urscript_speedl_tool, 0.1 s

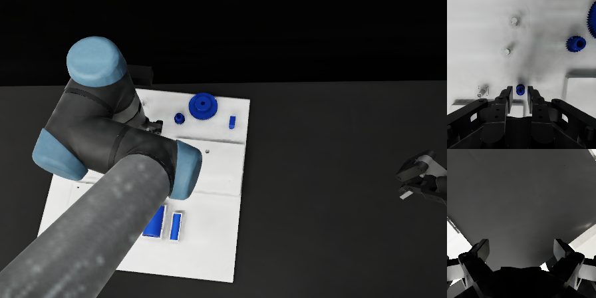R 271 539 117, 2 100 1, 77 -1 -64, 85. L -177 804 327, 0 100 0, 99 0 -10, 22. Camera 848, 0 93 36, 100 0 0

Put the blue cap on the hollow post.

speedl(in_tool([0.000, 0.000, 0.000, 0.00, 0.00, 0.00]), a=5) # right
rq_move(0) # right
speedl(in_tool([0.001, -0.001, 0.010, 0.00, 0.00, 0.00]), a=5) # left
rq_move(190) # left
